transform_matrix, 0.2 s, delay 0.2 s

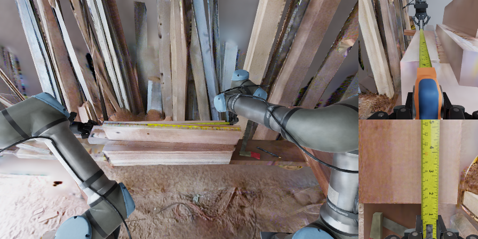R 609 -230 167, -12 -3 -99, 99 7 -12, 19. L 556 523 127, 5 -99 -16, -99 -7 11, 35. Camera -86 39 994, 65 3 -76, 4 -100 0
right matrix: -0.069 0.991 -0.117 0.609 0.997 0.066 -0.026 -0.230 -0.018 -0.119 -0.993 0.167; gripper: 0.019
left matrix: 0.122 -0.991 0.048 0.556 -0.154 -0.067 -0.986 0.523 0.980 0.113 -0.161 0.127; gripper: 0.035

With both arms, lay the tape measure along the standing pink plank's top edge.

right matrix: -0.035 0.993 -0.116 0.610 0.999 0.032 -0.031 -0.230 -0.027 -0.117 -0.993 0.175; gripper: 0.000
left matrix: 0.113 -0.994 0.014 0.584 -0.145 -0.031 -0.989 0.523 0.983 0.109 -0.147 0.126; gripper: 0.000
